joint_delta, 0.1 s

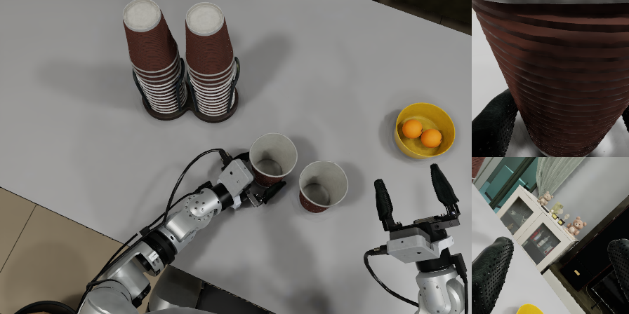R joints -5 -44 -9 -7 15 -12 32, 353 -167 279, 77 61 20, 34 -65 68, 74. L joints -13 14 -26 26 -16 -4 -10, 372 40 42, 83 -53 -18, -54 -84 0, 71. Camera 67 -16 961, 31 13 -94, 38 -92 0

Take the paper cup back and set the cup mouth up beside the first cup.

R504498498494501500501501 L503497492500501495494498
